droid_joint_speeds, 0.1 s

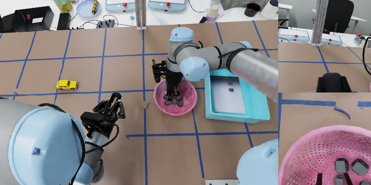R joints 100 -68 100 -106 -85 -86, 476 -124 88, -30 7 -95, 95 9 -30, 30. L joints -105 -126 -150 83 87 -12, 437 109 189, 94 -29 -20, -24 -95 20, 25. Camera 167 -10 806, 42 4 -91, -2 -100 -5

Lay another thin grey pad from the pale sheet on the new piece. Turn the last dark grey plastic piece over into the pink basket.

[-0.04, 0.28, -0.46, 0.70, 0.25, 0.09, 0.59, -0.01, -0.22, 0.10, 0.32, -0.19, 0.19, 1.00]
